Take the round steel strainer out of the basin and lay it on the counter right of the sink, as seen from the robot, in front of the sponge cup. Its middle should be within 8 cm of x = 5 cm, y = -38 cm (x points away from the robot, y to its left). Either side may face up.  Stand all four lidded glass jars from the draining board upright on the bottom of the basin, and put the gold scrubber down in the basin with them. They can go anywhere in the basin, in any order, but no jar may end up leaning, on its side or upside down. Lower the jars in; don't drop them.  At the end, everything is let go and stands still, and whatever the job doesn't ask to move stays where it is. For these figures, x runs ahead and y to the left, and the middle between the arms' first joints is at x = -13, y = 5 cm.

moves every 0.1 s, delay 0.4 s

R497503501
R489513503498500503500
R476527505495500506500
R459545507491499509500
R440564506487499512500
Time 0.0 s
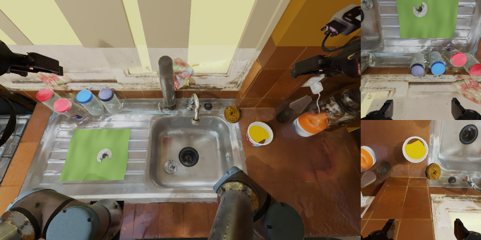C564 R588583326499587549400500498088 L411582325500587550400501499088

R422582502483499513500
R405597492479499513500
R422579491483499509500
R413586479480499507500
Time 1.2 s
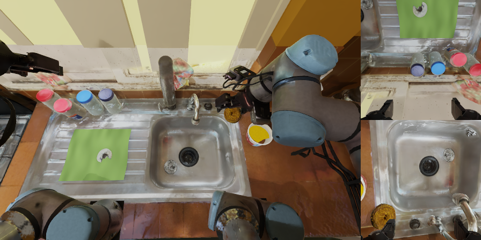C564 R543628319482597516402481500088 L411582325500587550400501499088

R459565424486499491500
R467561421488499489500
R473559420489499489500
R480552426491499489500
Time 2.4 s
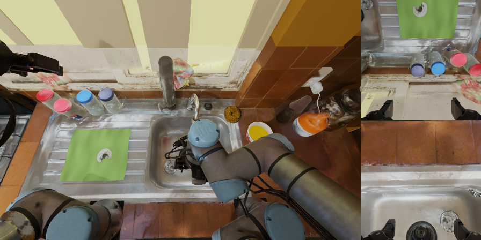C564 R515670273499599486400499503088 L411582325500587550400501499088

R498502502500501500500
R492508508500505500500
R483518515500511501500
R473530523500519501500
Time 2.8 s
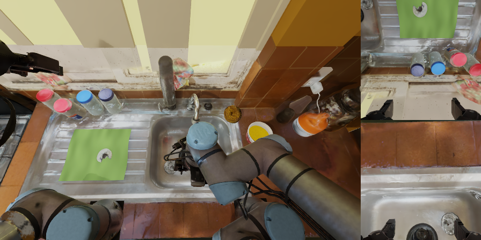C564 R515671272500599485400500503088 L411582325500587550400501499088

R464543529500526502500
R457555532499531502500
R453566531498535502500
R452574527497538502500
R453579521497538502500
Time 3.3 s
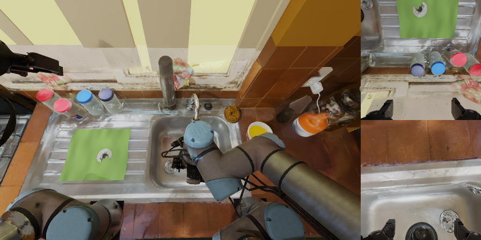C564 R512675275499599485401500511088 L411582325500587550400501499088

R457578514496537502500
R463573508496533502500
R470563503496528501500
R478548501497521501500
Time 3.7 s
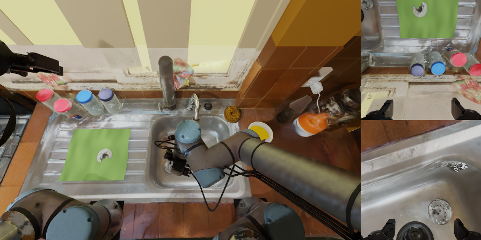C564 R501690282493599485408499538088 L411582325500587550400501499088

R486531500498514501500
R492518500499508501500
R496509500499504501500
R498504501
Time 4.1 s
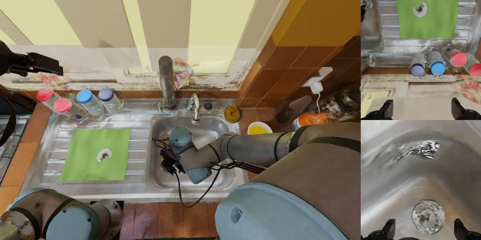C564 R492707285488598485422500562088 L411582325500587550400501499088

R499502501
hold
hold
hold
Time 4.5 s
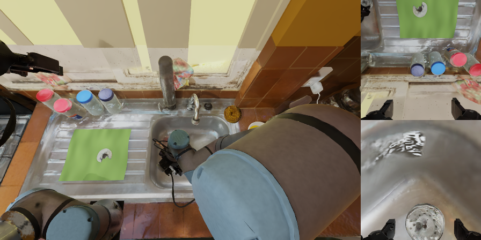C564 R490713285486598485428500569088 L411582325500587550400501499088

hold
hold
hold
hold
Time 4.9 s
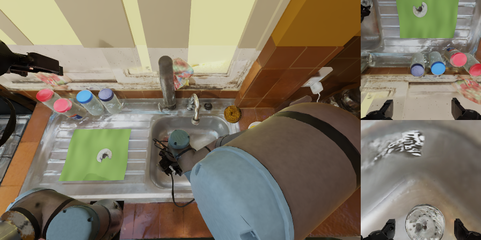C564 R490714284485598484428500570088 L411582325500587550400501499088

hold
R500505499
R500509500
R500513500
R500515501
R500515501
R501515501
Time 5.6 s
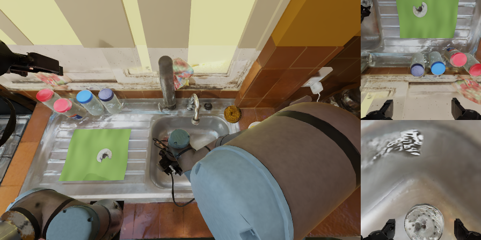C564 R489714285485598484428500569088 L411582325500587550400501499088

R501514501
R501512501
R500511501
R500510501
